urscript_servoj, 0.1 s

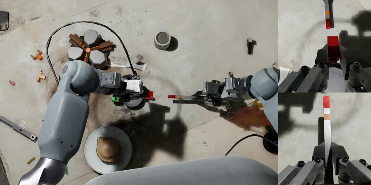R joints -66 52 7 71 -9 9 -56, 312 -213 36, 10 61 -79, 99 -17 0, 11. L joints 55 -80 -8 -75 34 -6 75, 337 -43 100, -11 -69 -71, -97 22 -6, 16. Camera 117 19 1204, 20 -3 -98, -14 -99 0
servoj([-1.1460, 0.9056, 0.1186, 1.2468, -0.1591, 0.1528, -0.9725]) # right
rq_move(228) # right
servoj([0.9669, -1.3901, -0.1442, -1.3103, 0.6019, -0.1134, 1.3061]) # left
rq_move(215) # left

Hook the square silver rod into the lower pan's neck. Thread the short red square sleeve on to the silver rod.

rq_move(255) # right
servoj([0.9262, -1.4120, -0.1049, -1.1611, 0.5264, -0.1657, 1.2445]) # left
rq_move(255) # left
